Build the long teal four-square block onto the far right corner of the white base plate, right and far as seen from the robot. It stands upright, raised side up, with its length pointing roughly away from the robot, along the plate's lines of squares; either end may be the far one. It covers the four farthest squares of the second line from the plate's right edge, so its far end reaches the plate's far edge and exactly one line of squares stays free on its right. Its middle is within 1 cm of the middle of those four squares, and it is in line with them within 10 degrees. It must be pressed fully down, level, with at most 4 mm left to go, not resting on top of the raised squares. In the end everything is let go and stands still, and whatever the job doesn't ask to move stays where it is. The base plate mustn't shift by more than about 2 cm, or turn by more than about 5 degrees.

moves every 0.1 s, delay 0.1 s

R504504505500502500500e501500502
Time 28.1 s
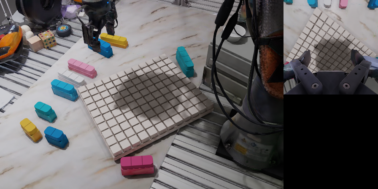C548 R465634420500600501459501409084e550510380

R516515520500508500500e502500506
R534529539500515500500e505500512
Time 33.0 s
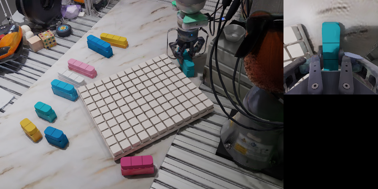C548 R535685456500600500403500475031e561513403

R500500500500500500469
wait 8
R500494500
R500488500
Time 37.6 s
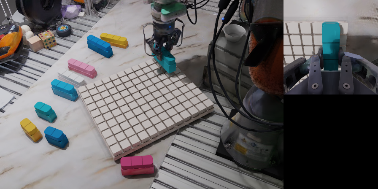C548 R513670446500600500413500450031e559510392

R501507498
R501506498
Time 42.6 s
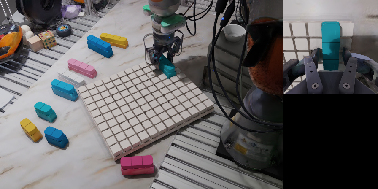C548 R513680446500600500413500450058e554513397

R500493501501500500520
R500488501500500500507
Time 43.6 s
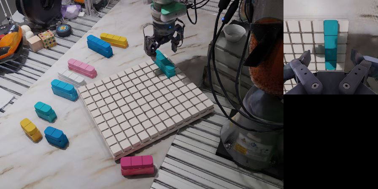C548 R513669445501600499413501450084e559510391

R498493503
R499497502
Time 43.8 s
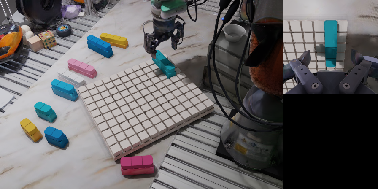C548 R513667445501600500413500450084e560509390

R500498502
R500498502
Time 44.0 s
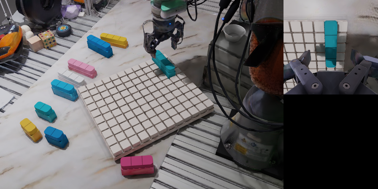C548 R513667446501600500413500450084e560509390

R500498502
R499498501
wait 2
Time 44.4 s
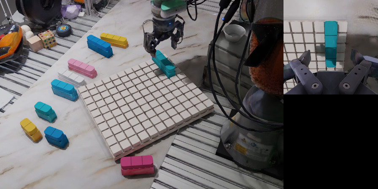C548 R513666446500600500413500450084e560509389

hold
hold
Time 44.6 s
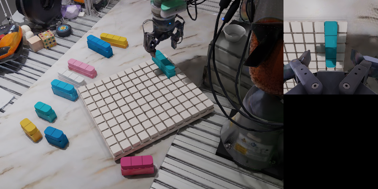C548 R513666446500600500413500450084e561509389

hold
hold
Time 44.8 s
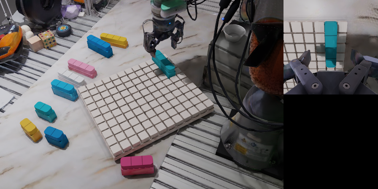C548 R513666446500600500413500450084e561509389

hold
hold
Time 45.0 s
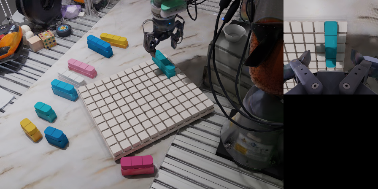C548 R513666446500600500413500450084e561509389

hold
hold
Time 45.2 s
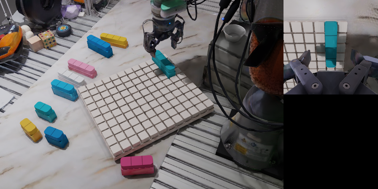C548 R513666446500600500413500450084e561509389

hold
hold
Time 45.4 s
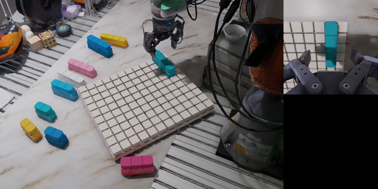C548 R513666446500600500413500450084e561509389

done
